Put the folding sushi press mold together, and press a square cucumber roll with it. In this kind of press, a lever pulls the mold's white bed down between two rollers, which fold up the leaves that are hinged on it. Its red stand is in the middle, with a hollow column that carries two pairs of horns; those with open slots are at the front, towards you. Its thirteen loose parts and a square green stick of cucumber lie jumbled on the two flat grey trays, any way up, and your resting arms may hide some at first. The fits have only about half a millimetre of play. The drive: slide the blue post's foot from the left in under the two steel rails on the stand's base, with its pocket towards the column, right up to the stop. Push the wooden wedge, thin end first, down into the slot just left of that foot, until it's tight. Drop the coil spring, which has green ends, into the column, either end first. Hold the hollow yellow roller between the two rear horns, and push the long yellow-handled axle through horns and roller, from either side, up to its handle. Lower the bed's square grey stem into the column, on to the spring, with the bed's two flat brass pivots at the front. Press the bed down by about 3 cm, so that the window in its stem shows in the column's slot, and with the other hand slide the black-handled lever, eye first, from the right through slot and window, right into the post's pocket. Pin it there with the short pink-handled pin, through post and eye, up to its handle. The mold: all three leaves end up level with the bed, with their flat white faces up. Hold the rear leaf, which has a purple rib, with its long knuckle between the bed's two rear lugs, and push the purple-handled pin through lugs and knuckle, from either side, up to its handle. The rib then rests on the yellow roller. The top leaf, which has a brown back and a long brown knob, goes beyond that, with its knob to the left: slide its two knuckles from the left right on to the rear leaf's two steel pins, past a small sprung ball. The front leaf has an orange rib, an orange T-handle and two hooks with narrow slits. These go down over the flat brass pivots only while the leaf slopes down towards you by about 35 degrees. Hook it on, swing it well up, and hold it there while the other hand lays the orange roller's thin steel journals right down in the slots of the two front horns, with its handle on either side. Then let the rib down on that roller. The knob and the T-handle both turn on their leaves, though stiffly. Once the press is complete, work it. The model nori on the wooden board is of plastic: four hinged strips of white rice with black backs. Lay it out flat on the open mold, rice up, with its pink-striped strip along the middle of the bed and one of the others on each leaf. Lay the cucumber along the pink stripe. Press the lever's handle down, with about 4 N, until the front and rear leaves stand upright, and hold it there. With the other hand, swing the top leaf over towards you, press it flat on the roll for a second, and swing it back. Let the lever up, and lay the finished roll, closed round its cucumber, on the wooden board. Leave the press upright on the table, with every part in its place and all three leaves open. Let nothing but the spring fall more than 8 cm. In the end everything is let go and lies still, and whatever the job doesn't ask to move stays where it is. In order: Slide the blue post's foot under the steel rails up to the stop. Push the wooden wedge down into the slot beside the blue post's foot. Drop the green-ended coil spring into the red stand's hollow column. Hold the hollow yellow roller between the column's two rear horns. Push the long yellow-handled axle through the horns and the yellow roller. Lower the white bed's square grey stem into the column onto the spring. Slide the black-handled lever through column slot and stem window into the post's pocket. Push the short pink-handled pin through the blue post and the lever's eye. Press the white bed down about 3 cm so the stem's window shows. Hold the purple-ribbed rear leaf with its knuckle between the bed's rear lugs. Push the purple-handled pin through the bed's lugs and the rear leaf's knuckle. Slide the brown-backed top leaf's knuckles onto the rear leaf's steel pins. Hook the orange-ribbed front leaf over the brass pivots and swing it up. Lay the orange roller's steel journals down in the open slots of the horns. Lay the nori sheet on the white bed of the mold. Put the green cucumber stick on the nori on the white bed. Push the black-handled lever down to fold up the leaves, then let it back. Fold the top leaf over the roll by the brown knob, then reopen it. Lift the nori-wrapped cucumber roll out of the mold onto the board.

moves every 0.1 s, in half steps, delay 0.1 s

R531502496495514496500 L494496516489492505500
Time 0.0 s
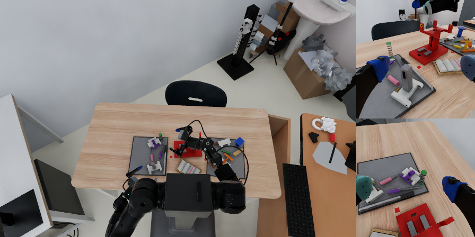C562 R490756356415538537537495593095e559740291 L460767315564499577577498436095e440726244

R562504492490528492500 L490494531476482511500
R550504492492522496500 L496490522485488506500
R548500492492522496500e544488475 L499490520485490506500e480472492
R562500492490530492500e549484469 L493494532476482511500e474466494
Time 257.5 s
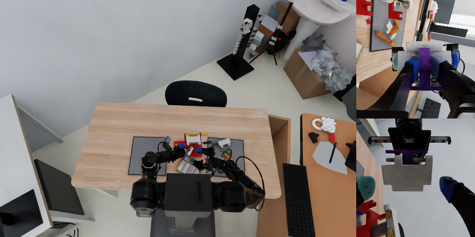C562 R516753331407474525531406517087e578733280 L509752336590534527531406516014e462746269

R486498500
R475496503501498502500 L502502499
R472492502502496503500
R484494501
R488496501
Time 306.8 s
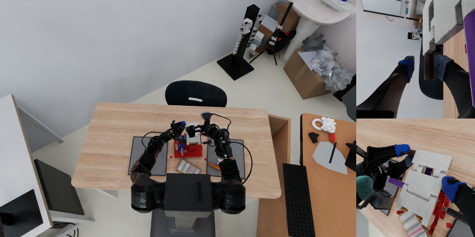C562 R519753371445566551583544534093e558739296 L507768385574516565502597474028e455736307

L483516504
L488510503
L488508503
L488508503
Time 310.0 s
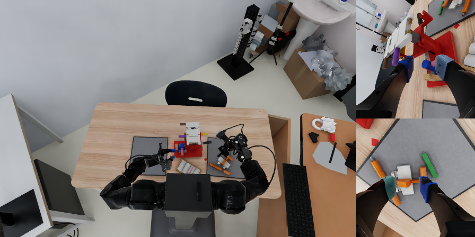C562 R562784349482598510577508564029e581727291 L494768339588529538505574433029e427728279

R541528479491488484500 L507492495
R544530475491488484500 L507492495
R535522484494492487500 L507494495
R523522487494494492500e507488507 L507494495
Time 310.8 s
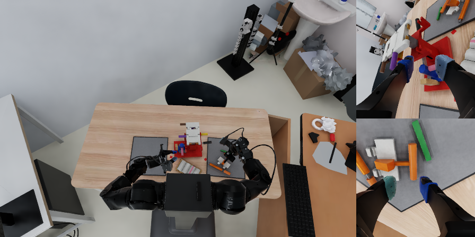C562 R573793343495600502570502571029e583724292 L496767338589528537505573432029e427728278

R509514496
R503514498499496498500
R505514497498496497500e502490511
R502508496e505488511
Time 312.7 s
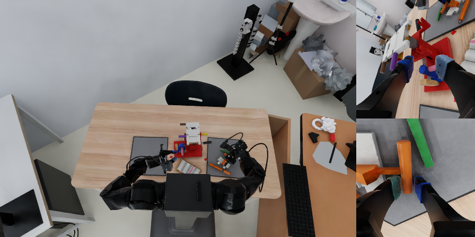C562 R575805343499600501569500572014e579725297 L496767338589528537505573432029e427728278

R502500499500500500488
R503500498498500501488
R501500497498500501488
R502486499
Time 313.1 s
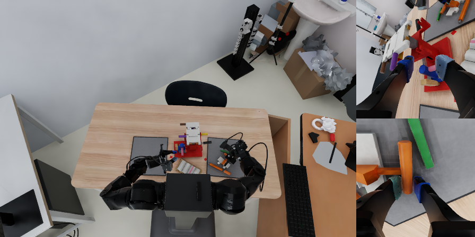C562 R575805343499600500569501572012e580725297 L496767338589528537505573432029e427728278

R499472498
R500452500
R495440503
R495460503
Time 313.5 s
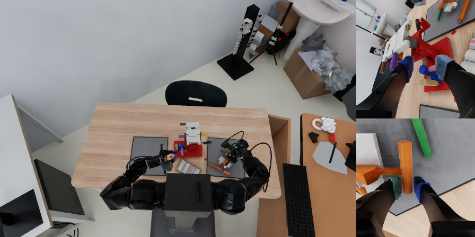C562 R576799341499600499569502572012e583723296 L496767338589528537505573432029e427728278

R495484506
R495496503
R498498504
R498498504
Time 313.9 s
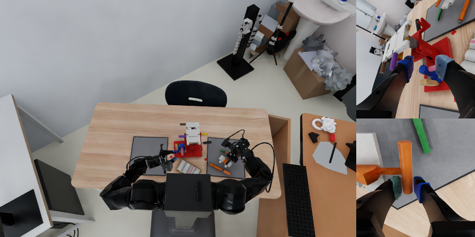C562 R576796342499600499569501572012e585721294 L496767338589528537505573432029e427728278

R498498504
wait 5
R491490497514494500490 L508492497486494500496
R478480493529486500490 L517484496473490499500
R473476485530482499490 L520478494469490497500
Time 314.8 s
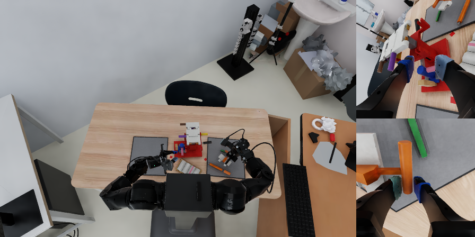C562 R574794343498600508568495574012e586720292 L497766337588530537508568427027e427728278

R468478485529480500490 L518480495467488498500
R466474489533480502490 L520482494466488499500
R469474487532482500490 L522480493467488498500
R470476484532482500490 L521480495467488498500
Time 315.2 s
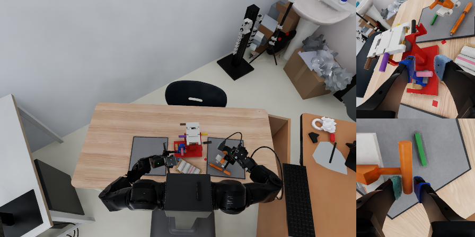C562 R569788342497595531558477578012e592715284 L501763336585538536516547413026e427727277

R467478484530482501490 L522480493467488498500
R468480481529482500490 L521478495469488497500
R466478482530482501490 L521476495469490497500
R467478484530482501490 L521478498469490497500e501500519
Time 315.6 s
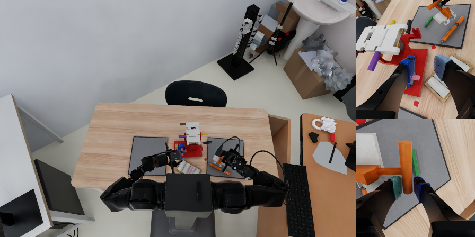C562 R563782342492584553549457576012e595711279 L505760334582546533525523406026e428729277

R470478484529482500490 L520476501470488499500e501500523
R469478483530482501490 L519480496468488500500
R469478483530484501490 L522480493467490498500
R469480483529484500490 L523480494469490497500
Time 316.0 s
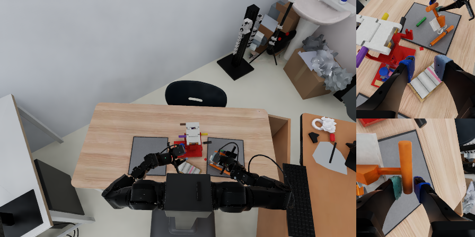C562 R558776341484569571540439568012e596709276 L509757333580553527533498406026e429730280

R467478484530482501490 L521478498470488499500
R470478484530484501490 L519478496468488500500
R473480485529484500490 L521478495467490498500
R468480485530484501490 L522478497469490497500
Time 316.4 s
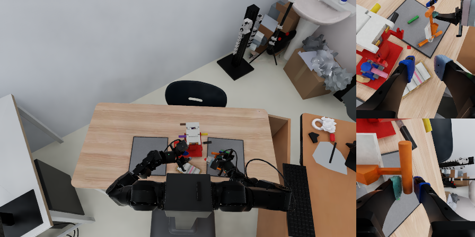C562 R552770340476550583533424556012e596709274 L513754331579558520541475412026e433733284

R468480485532484500490 L522478497469488497500
R470482484530484501490 L521478495467488498500
R471480486530484501490 L521478495467488498500
R472480488532484500490e489524481 L521480498468488500500
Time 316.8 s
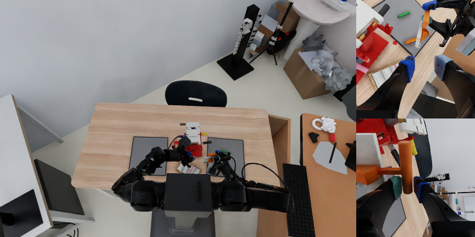C562 R546764339465529589527412539012e595711273 L517750330578561512548453426026e437735289

R469480487532484500490e486528473 L519482499467488498500
R479482490527488501490 L524494503477490499500
R483486492520490501490 L528508505487494499500
R488488493517494500490 L527512504491496501500
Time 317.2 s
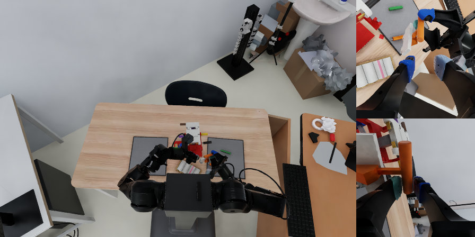C562 R540759337455510589524406523012e592716269 L522748329579561506552439440026e443737293

R491492494513496501490 L518510505494496502500
R492494496511496502490 L509502506e517508500
R492492496513494501490 L502500506e511506498
R492490496513494501490 L499500506
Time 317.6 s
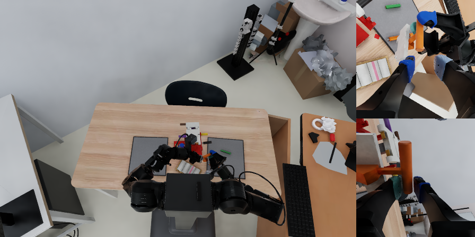C562 R538757337451500587523404514012e590720265 L525749329579562505553437443026e446739294

R492490496512496499490 L497504502
R491490497513496501490 L497502502
R492494496510496500490e479518476 L498502504
L498502504
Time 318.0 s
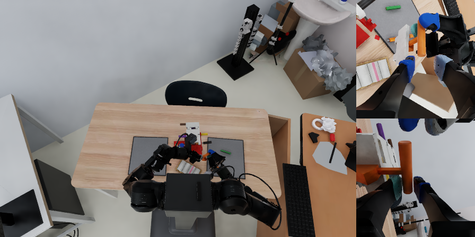C562 R536754337447492585523403505012e587723262 L525749329579562505553437443026e447739294

R502504496 L498502501
R499504496
R498504497
R498504497
R498504497
hold
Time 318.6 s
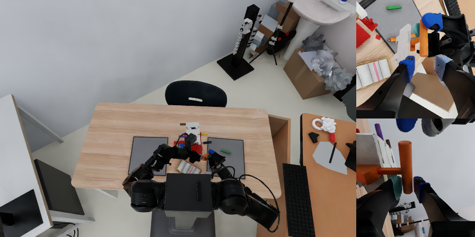C562 R536754337447491584523403504012e585724260 L525749329578562505553437443026e447739294

hold
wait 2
L511508502
L519516504501502502500
L523518501
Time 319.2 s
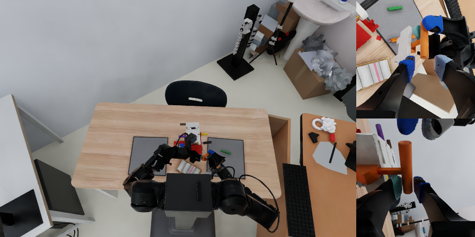C562 R536754336447491584523403504012e585724260 L526750330578562506554438443026e447739294

Re481512479 L514510500
Re476516473 L511506502
R507500503 L513508501
R504500502 L513510501
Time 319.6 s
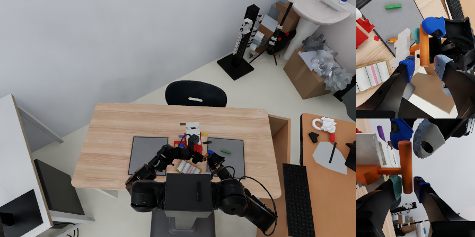C562 R535755336447492584523403505012e582726257 L528753330578563505554438443026e450740294

L510506500
Re473514475 L511506502
Re468518471 L513508501
R506500501 L510506500
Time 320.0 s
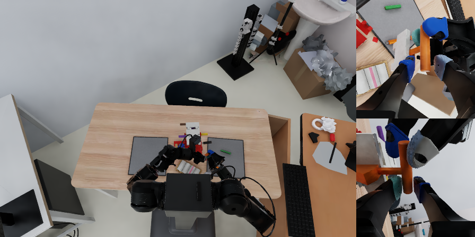C562 R535754336446491584523403504012e581727256 L530755330578563505554438443026e451741294

L506502501502502499474
L503500501502500499474
R502500499500500500514e475512481 L503500501500500500488
R502502499500500500512e476510483 L501498502501500502488
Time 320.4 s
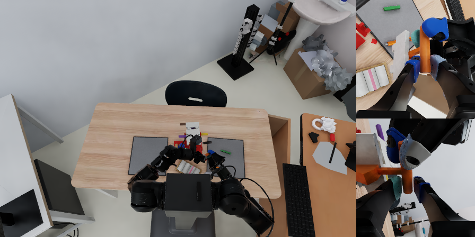C562 R535754337447491584523403504013e579728254 L531755330578562505553438442012e452741294

R502502499500502500509 L501498502501500502488
hold
hold
hold
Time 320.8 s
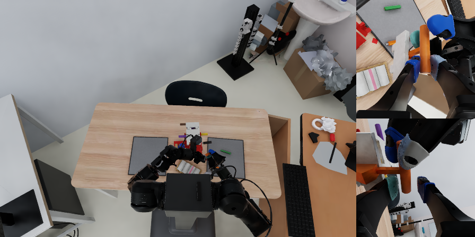C562 R536754336447491585523403504023e577729252 L531755330578563505553438442012e452741294

hold
hold
hold
hold
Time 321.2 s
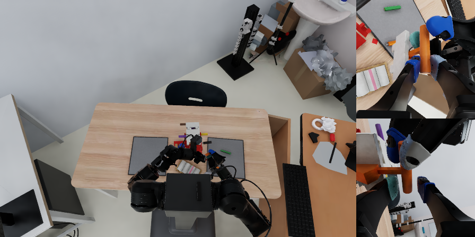C562 R536754336447491585523403504023e577729252 L531755330578563505553438442012e452741294

R510500483 L500502500
R518498466 L502504499501500502490
R531508457493500500500
R538516457485502503500e496474462
R537526472473504504500e491480465 L495500503515504504490
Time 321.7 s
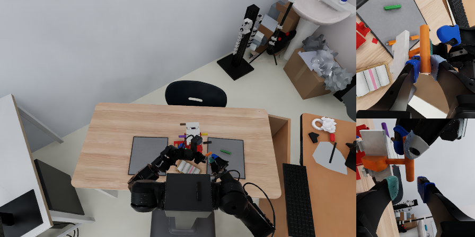C562 R540756330447494585523403508023e578725248 L532755330577563505554439442012e452741294

R536532485465508505500 L492498506529510507490
R530526494465506505500 L490496507536512507490
R528528495463504503500 L490496507537510508490
R525528495465504502506 L489498505536510510490
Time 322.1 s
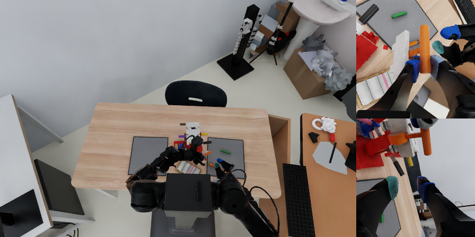C562 R547763326451515586528409531023e579721244 L530756331575565513553454429012e449740295

R525528495465504502506 L492496506536512507490
R525528495465504505500 L490498507536512507490
R527526496465504505500 L489500505534510508490
R528528495465506502500 L489502505534510508490
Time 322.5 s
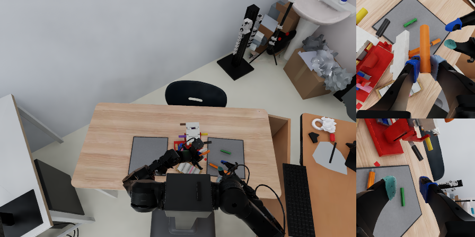C562 R553770325454536581532422553028e583717246 L528755333572565525549477416012e446738294

R530530494465506502500 L491502501533512506490
R528528495463504503500 L491504501532512507490
R529528500465504502500 L489504502533510509490
R529528500465504502500 L491506504534510508490
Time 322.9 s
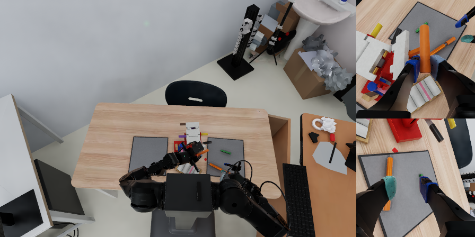C562 R558777323456556570537440571028e587714248 L526755335570561536544502410012e442737294

R529530497463506503500 L491508501533512506490
R529530497465504502500 L488514501532512507490
R529530497466504504500 L486518505531510510490
R529532497465506505500 L488520503531508510490
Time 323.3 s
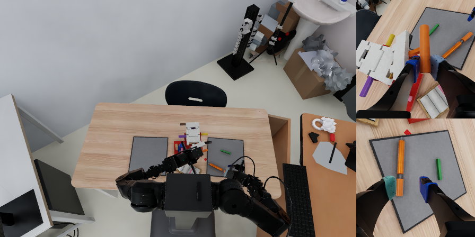C562 R564783321456571555541462583028e589714253 L524756337570554546536528411012e438735293

R529532497463506503500 L488518503533508509490
R529530500463504503500 L487520502531510510490
R529530500463504503500e512506550 L485520503531510510490
R521538505471504500500e506512552 L488522503533510509490e492500481
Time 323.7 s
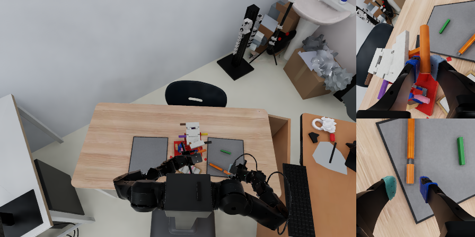C562 R569790319455582535546487588028e590717259 L523758338571546554528552419012e436733291

R513548505474502498500 L488522503533510509490e494502480
R502532506486502500500 L485526503530508509490
R500510507 L485522506533508509490
R501500504e510486515 L487528502531510510490
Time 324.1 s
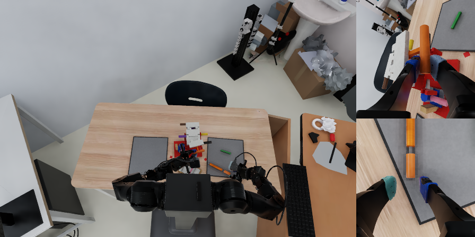C562 R571797320456586524547500588028e590719267 L521761340572536559519572434012e435733289

Re513482515 L487528502531510510490
R507498500 L487528502531510510490
R505496504 L489526502533510509490e508510483
R502498503 L489526505533510509490e510514483
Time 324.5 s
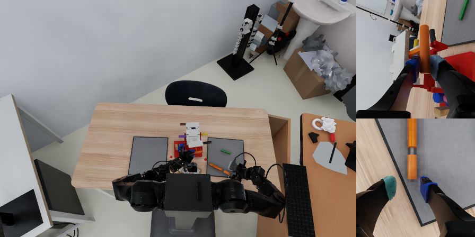C562 R570797320455586523548501588028e591718269 L519764341575525561509587452012e435733289

Re510482515 L488526508532508507490
Re512480518 L487526509533508509490
L489528505531508510490
L493522500519506506490
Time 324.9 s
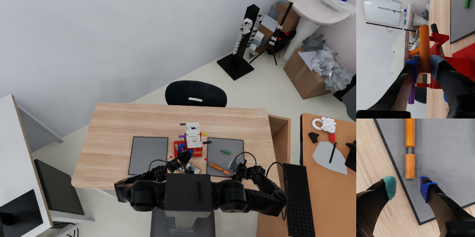C562 R571797320456587523547500588028e593716271 L517769342577515562502597475012e437735287

L496518498507504503490
L499514498e510510486
L499516498e513512484
Re507486514 L496516501
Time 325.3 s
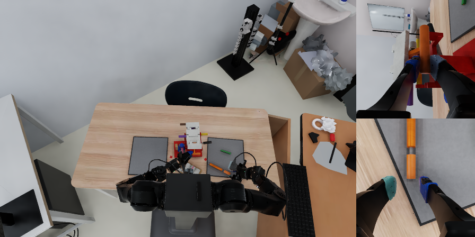C562 R571797320455586523547501588028e593716271 L517772343579512560499598481012e439737287

Re509484516 L497520495
L498514497501500502490
L499510496
L499504496
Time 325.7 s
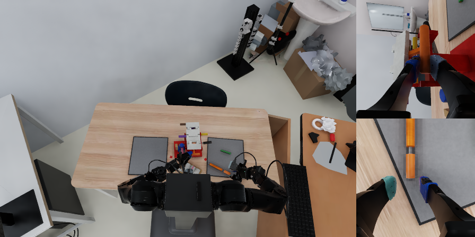C562 R571797320456586523547500588028e594714273 L516774343579513560498598482012e440738286

L499502496
L499502496
L498504497
L498502497
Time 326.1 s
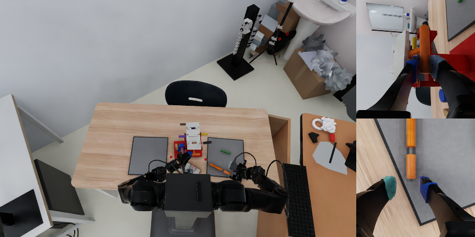C562 R571797320455586523547501588028e594714273 L516774343579513560498598482012e440738286

hold
hold
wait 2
R491514508
R484530516503500501500
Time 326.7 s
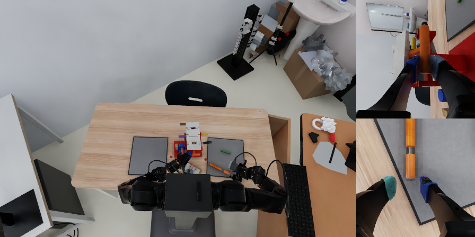C562 R571798320456586524548500588028e593714273 L516775342579513560498598481012e440738286

R477534513
R483530507
R489520505
R491516504e494506516
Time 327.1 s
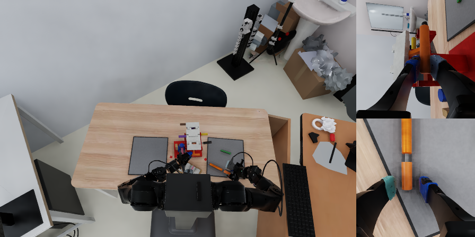C562 R568803322455586525548499588028e591719275 L516775342579513560498598481012e440738286

R494510502500500500471e499500513
R497506499499500498471
R499502498500500500485
R498502501500500500487
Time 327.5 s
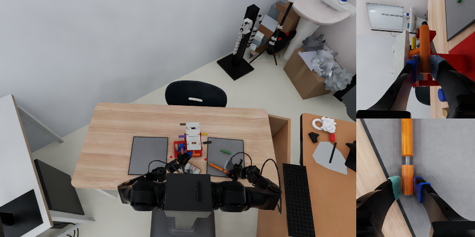C562 R567804323455586525548499588014e591720277 L516775342579513560498598481012e440738286

R497502499500500500487
R497502499500500500487
R499488498
R498472497
R498450497
R500438500
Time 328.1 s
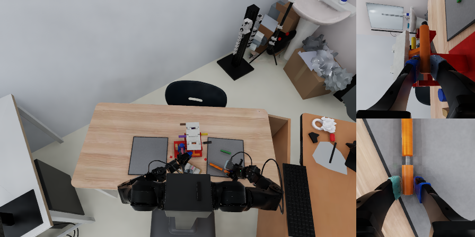C562 R567801322456586524548499588014e592717276 L516775342579513560498598481012e440738286

R498458501
R497484499
R495498496
R494498499
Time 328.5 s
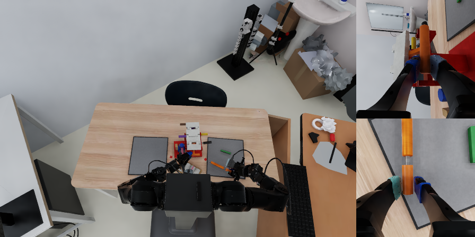C562 R568795323456586525548499588014e595712275 L516775342579513560498598481012e440738286

R496498501
R497498499
hold
R497490509513494498490
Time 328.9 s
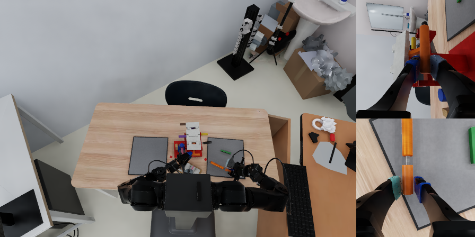C562 R567795322456586525548499588014e595712274 L516775342579513560498598481012e440738286

R498482518529490492490
R498476518532488490490
R496476515530488491490
R495476518533488492490
